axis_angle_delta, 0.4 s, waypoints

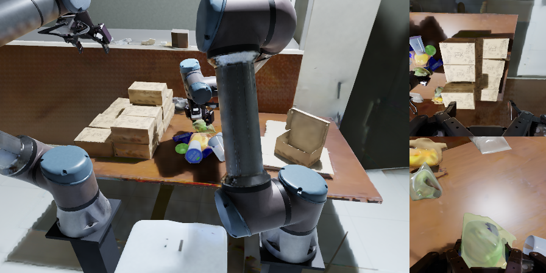R 530 15 54, 23 -11 -97, -41 -91 1, 67. L 370 366 414, 46 0 -89, -2 100 -1, 88. Camera -491 -128 643, 84 11 -53, 13 -99 0

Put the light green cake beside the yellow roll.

right position: 1.2 -0.2 2.6; rotation: -0.10 0.21 0.97 5.4; gripper: 6.7
